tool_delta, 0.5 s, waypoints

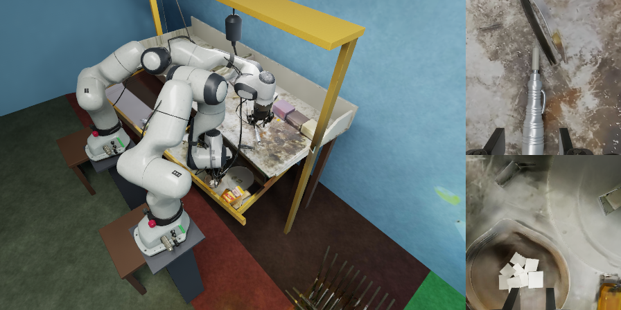R -95 1150 864, 0 100 0, 91 0 -42, 24. L 141 909 1037, 1 97 25, 99 -4 13, 47. Camera 1001, 0 74 67, 100 0 0

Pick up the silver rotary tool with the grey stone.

R500500509506493500499 L483498549505495505501
